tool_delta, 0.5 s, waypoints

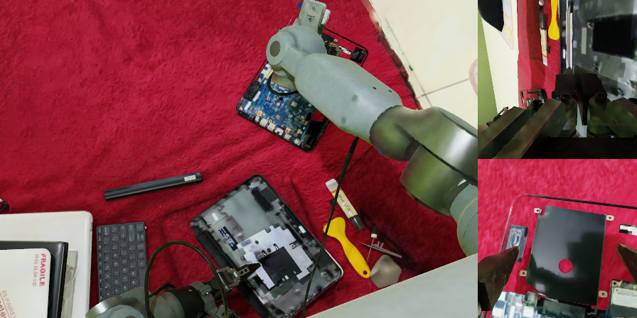R 157 1150 642, 20 83 53, 94 0 -35, 90. L 31 1107 151, 73 51 45, -40 86 -32, 3. Camera 1186, 0 95 31, 100 0 0

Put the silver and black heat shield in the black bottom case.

R500500500500500500501 L498538513491500500497
